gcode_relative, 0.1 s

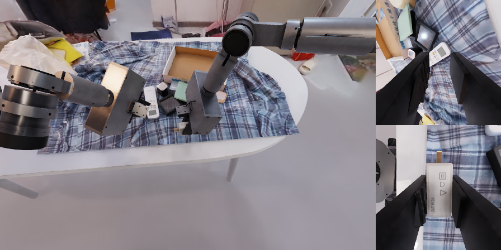R 646 -2 57, -5 30 -95, 99 13 -1, 23. L 671 126 123, 47 -19 -86, -76 41 -50, 26. Base. Head 0 60. Camera 372 -1 537, 51 -1 -86, -1 -100 0

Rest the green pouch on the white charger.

T1 G91 G1 X1.6 Y-2.1 Z15.1 A0.8 B0.3 C-5.9 S19.2
T2 G91 G1 X7.4 Y-18.5 Z-5.3 A-1.8 B-8.0 C0.5 S25.7
M100 (base) 0.0 0.2 0.1
